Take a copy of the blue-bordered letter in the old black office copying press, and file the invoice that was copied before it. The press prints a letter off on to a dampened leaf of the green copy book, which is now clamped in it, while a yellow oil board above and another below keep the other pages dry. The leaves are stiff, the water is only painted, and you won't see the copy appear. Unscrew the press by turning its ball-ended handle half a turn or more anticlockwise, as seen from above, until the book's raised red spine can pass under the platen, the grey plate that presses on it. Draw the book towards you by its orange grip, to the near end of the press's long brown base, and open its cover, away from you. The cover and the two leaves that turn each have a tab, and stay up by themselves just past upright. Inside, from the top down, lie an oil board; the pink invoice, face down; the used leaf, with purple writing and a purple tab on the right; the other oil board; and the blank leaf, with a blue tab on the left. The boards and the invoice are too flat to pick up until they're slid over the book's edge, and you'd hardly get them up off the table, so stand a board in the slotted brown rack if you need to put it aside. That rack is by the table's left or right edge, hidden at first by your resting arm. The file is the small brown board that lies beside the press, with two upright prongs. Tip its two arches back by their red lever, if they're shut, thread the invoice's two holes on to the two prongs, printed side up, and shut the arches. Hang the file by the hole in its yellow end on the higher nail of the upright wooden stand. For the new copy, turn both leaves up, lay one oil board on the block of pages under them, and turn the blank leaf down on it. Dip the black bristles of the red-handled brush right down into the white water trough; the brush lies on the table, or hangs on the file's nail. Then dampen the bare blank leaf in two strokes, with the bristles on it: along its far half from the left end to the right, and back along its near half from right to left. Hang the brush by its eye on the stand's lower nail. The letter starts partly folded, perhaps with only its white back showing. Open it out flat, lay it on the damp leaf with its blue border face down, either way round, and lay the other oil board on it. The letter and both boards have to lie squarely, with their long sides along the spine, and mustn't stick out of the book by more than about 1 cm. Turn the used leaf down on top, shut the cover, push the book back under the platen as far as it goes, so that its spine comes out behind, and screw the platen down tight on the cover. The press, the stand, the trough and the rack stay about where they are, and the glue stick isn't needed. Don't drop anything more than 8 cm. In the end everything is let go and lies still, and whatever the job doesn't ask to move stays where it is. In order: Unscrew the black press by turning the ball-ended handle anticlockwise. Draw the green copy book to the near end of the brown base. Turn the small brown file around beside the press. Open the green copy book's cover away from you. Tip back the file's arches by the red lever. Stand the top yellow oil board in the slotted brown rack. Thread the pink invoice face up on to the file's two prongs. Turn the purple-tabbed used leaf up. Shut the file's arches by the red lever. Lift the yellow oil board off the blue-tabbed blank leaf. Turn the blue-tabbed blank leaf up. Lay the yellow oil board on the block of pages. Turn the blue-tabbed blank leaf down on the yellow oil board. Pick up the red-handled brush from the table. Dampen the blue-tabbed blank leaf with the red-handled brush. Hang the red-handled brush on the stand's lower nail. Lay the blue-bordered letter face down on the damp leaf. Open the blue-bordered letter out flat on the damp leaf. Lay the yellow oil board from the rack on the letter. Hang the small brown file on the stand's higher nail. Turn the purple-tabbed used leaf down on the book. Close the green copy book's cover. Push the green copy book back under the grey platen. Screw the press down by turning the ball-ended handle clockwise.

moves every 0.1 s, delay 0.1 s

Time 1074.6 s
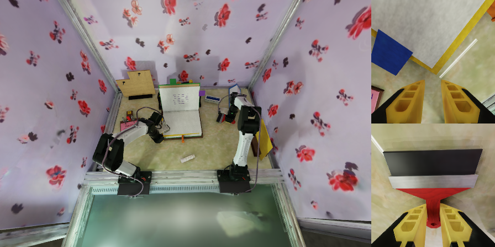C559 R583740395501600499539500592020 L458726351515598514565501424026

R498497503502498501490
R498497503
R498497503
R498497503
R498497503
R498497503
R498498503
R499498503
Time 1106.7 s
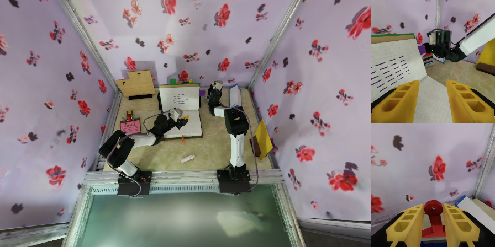C559 R557692449527503596596505473031 L503686377574506567567500426046

R500511501501500510490 L502495499502501498500
R500511501500500507490 L502496500
R500511501499500505490 L501496500
R500507500499500504490 L501497500
R500503500500500503490 L501497500
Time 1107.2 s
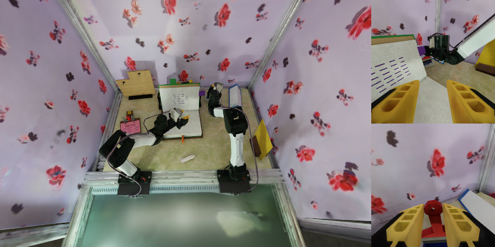C559 R557696449527505596595513473031 L503686377574505567567500426046

R501500500500500501490 L501497500
R501498499500500500490 L501498500
L501498500
L501498500
L501498500
L501498500
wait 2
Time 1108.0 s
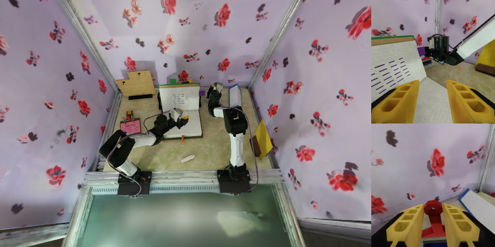C559 R557696449527506596595514473031 L503685377574504567567500426046

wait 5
R500507500498500500490
R500515501497500499490
R500521501496500499490
R499526501495500499490
R499526501495500499490
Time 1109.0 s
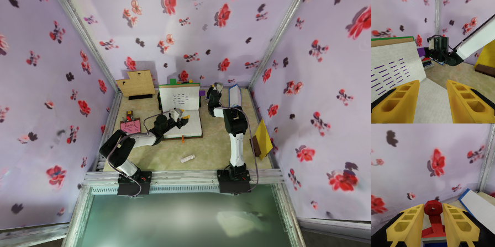C559 R557696449527506596595514473031 L504685377575503566567500425046

R500529501494500498490
R500528501494500498490
R500527501494500498490
R500528501494500499490
R500528501494500499490
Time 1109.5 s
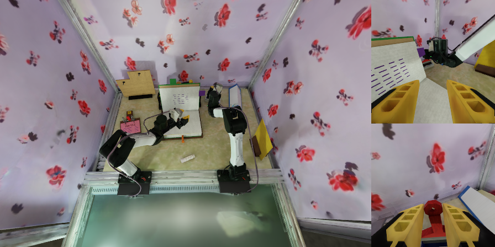C559 R556700450527508596595513472031 L504685377575503566567500425046

R500527501495500499490
R500524500495500499490
R500521500496500499490
R500516500496500499490
R500514500497501499490
